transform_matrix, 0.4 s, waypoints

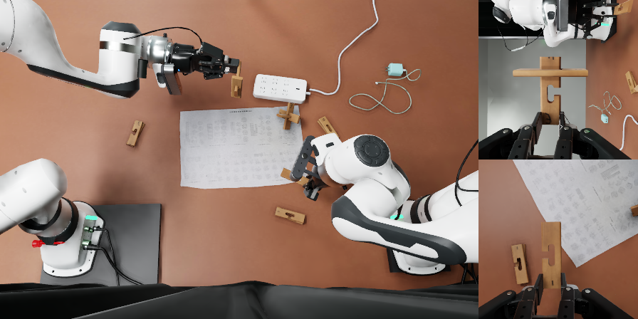R 100 -187 136, 8 16 -98, 91 -41 1, 27. L 377 28 314, -17 -99 0, -1 0 -100, 27. Camera -165 29 1102, 33 -1 -94, -1 -100 1
right matrix: 0.406 0.910 0.082 0.100 0.897 -0.414 0.155 -0.187 0.175 0.010 -0.984 0.136; gripper: 0.027
left matrix: -0.986 -0.006 -0.166 0.377 0.166 0.000 -0.986 0.028 0.006 -1.000 0.001 0.314; gripper: 0.027

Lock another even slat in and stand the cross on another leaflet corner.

right matrix: 0.194 0.979 0.058 0.243 0.893 -0.201 0.403 -0.087 0.407 -0.026 -0.913 0.180; gripper: 0.000
left gripper: 0.000
